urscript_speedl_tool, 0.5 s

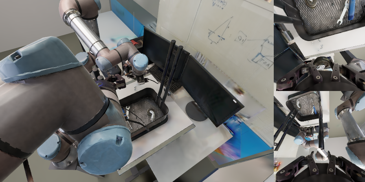R -121 351 306, -26 46 85, -96 0 -29, 55. L 1 745 662, -7 88 46, -98 3 -21, 61. Camera 941, 0 81 58, 100 0 0

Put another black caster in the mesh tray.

speedl(in_tool([0.000, 0.000, 0.000, 0.00, 0.00, 0.00]), a=5) # right
rq_move(96) # right
speedl(in_tool([0.067, 0.016, -0.128, -0.19, 0.02, -0.31]), a=5) # left
rq_move(196) # left
